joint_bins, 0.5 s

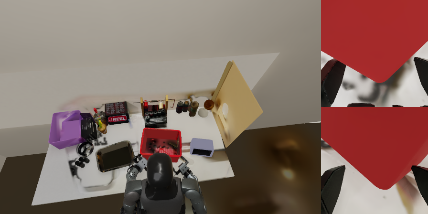R joints 14 -17 7 3 3 -35 32, 204 -105 45, 78 61 -13, 63 -76 14, 82. L joints 16 13 -2 -34 20 15 -41, 220 92 42, 71 -52 -47, -68 -68 -28, 82. Camera -113 28 1227, 54 -3 -84, -3 -100 2

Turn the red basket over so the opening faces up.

129 126 130 126 132 140 131 255 123 127 123 122 136 154 122 255
